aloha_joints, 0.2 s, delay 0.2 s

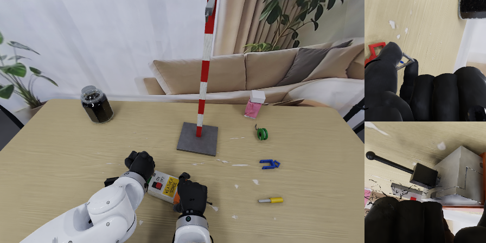R joints -107 -88 52 -95 -109 37 12, 366 -28 30, 39 33 -86, -89 39 -25, 76, tips -17 -87 213, -3 -195 208, -4 -128 129, 4 -129 100, 23 -132 101. L joints 77 -53 -37 -107 116 -4 -46, 430 160 75, 18 50 -85, 93 -36 -1, 18, tips -9 146 192, -1 164 183, -21 139 96, -6 135 87, 10 128 81. Camera 161 -12 621, 68 1 -74, 0 -100 -1
[1.346, -0.928, -0.640, -1.875, 2.023, -0.073, -0.798, 0.19, -0.009, 0.146, 0.192, -0.001, 0.164, 0.183, -0.021, 0.139, 0.096, -0.006, 0.135, 0.087, 0.010, 0.128, 0.081, -1.872, -1.535, 0.915, -1.659, -1.898, 0.647, 0.211, 0.79, -0.017, -0.087, 0.213, -0.003, -0.195, 0.208, -0.004, -0.128, 0.129, 0.004, -0.129, 0.100, 0.023, -0.132, 0.101]

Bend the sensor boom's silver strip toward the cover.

[1.349, -0.927, -0.640, -1.876, 2.016, -0.075, -0.793, 0.00, -0.010, 0.146, 0.192, -0.001, 0.165, 0.183, -0.021, 0.139, 0.096, -0.006, 0.135, 0.087, 0.010, 0.128, 0.081, -1.921, -1.494, 0.913, -1.771, -1.931, 0.634, 0.279, 0.97, -0.032, -0.080, 0.211, -0.016, -0.210, 0.208, -0.004, -0.128, 0.129, 0.004, -0.129, 0.100, 0.023, -0.132, 0.101]
